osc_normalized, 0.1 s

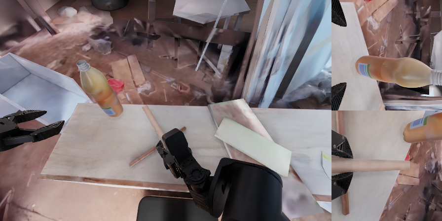R 346 66 73, 65 42 -63, 56 -83 3, 27. L 381 439 190, 76 -32 -56, -37 -93 1, 95. Camera 170 24 560, 55 8 -83, 7 -100 -6

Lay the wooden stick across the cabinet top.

[0.008, -0.065, 0.000, 0.024, 0.000, -0.108, 1.00, 0.000, 0.000, 0.000, 0.000, 0.000, 0.000, -1.00]
